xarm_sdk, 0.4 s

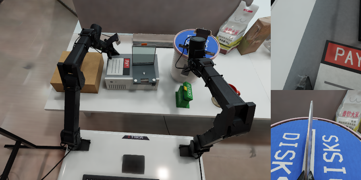R 472 -290 303, 90 -31 -31, -32 -95 0, 2. L 528 139 151, 21 -69 -70, -95 -30 0, 0. Camera -186 -9 864, 54 3 -84, 6 -100 1
right.set_servo_cartesian([472.3, -290.4, 302.7, -179.1, -72.2, -19.7])
right.set_gripper_position(15)
left.set_servo_cartesian([528.2, 139.4, 150.6, 179.7, -45.8, -72.4])
left.set_gripper_position(0)

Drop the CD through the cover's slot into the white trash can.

right.set_servo_cartesian([472.7, -289.3, 300.8, -179.0, -72.3, -19.6])
right.set_gripper_position(0)
left.set_servo_cartesian([528.1, 139.4, 150.6, 179.5, -45.7, -72.3])
